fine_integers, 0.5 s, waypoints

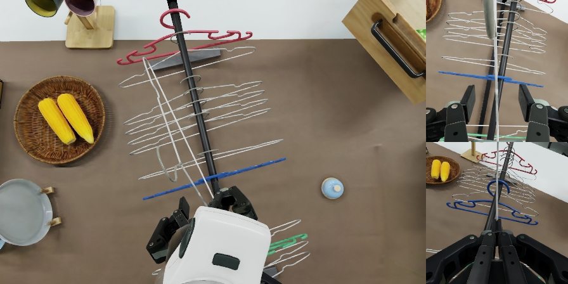R 336 -43 369, 79 24 -57, 40 -90 18, 3. L 451 22 450, 46 4 -89, 38 -91 16, 54. Camera 467 2 874, 16 0 -99, -2 -100 0
33632,-4308,36860,-26583,-6949,-14435,287,45104,2172,44965,29251,6411,7207,5356

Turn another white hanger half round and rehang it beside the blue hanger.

33602,-4401,37202,-26559,-6878,-14593,17,45675,2303,44939,28942,6772,7941,5378
